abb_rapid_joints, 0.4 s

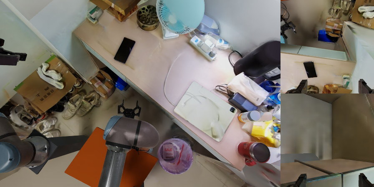R joints 112 5 97 -275 -84 0, 514 73 -166, 88 46 -10, -47 88 0, 88. L joints 73 -126 112 -102 -81 -15, 374 374 427, 47 1 -88, -2 100 1, 88. Camera 384 -91 874, 19 13 -97, 55 -84 0
T_ROB_R: MoveAbsJ [111.6,4.8,96.8,-275.3,-83.7,0.1], vmax, fine, tool0;
T_ROB_R: g_MoveTo 87.6;
T_ROB_L: MoveAbsJ [72.9,-126.0,112.0,-102.3,-81.1,-15.2], vmax, fine, tool0;
T_ROB_L: g_MoveTo 87.6;

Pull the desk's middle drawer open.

T_ROB_R: MoveAbsJ [111.0,8.2,89.5,-276.9,-83.1,0.5], vmax, fine, tool0;
T_ROB_R: g_MoveTo 47.6;
